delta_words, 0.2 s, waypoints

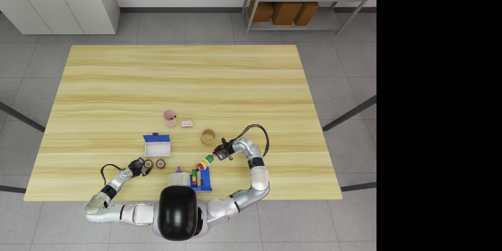R 145 930 266, -54 84 5, 56 40 -72, 20. L -228 1043 225, 41 76 50, -77 -1 64, 69. Camera 1101, 0 92 40, 100 0 0

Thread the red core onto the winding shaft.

R right 9 down 9 away 6 tipaway 1 ccw 9 tipright 7 close 20 L right 1 tipnear 1 open 1
